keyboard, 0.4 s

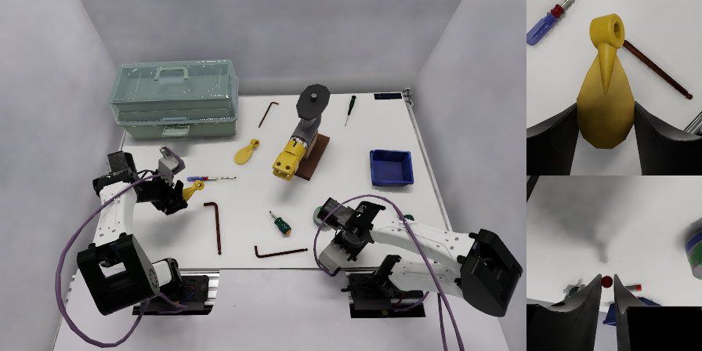R 256 898 305, 11 99 11, -70 0 71, 11. L -269 829 401, 57 71 41, 70 -16 -69, 52. Camera 946, -2 87 50, 100 2 0

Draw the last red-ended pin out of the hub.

R> f19 x11 L> a47 f19 s2 i7 q1 j6 x40
